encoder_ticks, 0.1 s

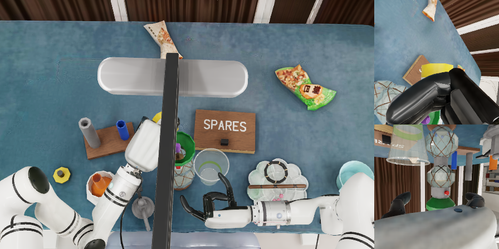R joints 53 -85 -16 -69 -130 87 -84, 310 -55 181, 83 49 -26, -51 86 -1, 99, tips -2 74 140, -10 163 144, -18 70 92, -34 75 80, -51 77 69. L joints -69 -98 7 -98 64 107 69, 429 32 268, 69 -32 -65, 41 -58 71, 43, tips 0 93 124, 16 132 147, 20 69 88, 37 74 78, 53 77 69. Camera 7 -18 1209, 42 0 -91, 0 -100 0
2649,1078,1870,1262,569,3035,1089,99,-2,74,140,-10,163,144,-18,70,92,-34,75,80,-51,77,69,1263,935,2127,930,2776,3265,2837,43,0,93,124,16,132,147,20,69,88,37,74,78,53,77,69

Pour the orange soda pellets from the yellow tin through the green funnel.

2649,1078,1870,1262,569,3035,1089,104,-2,74,140,-10,162,144,-18,70,92,-34,75,80,-51,77,69,1262,902,2149,979,2801,3286,2877,28,0,93,124,16,132,147,20,69,88,37,74,78,53,77,69
